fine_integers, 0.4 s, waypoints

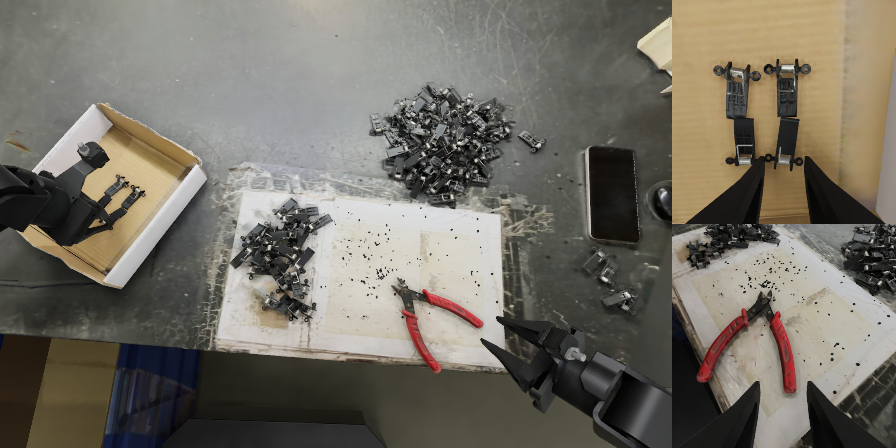R 421 -382 53, 51 63 -59, 78 -63 0, 36. L 582 231 28, 14 -10 -99, -56 -83 0, 30. Camera 408 -160 600, 29 1 -96, 3 -100 -1
42129,-38178,5255,-22550,-10723,-11425,3639,58233,23121,2808,29438,-9101,2480,3032

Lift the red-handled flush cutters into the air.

42050,-38997,6130,-22379,-11035,-11275,3646,57683,21538,8568,28561,-10410,3104,3192
